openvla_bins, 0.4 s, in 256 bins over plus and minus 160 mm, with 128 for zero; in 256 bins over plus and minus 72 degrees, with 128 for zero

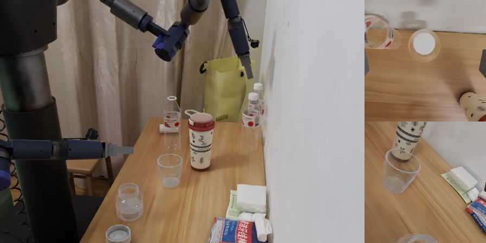R -167 79 974, 82 6 57, 57 -8 -81, 90. L 224 -172 1209, 34 86 38, -10 44 -89, 85. Camera 680, 0 -90 -44

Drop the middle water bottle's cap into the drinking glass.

128 128 128 128 128 128 255 126 146 135 128 128 129 155
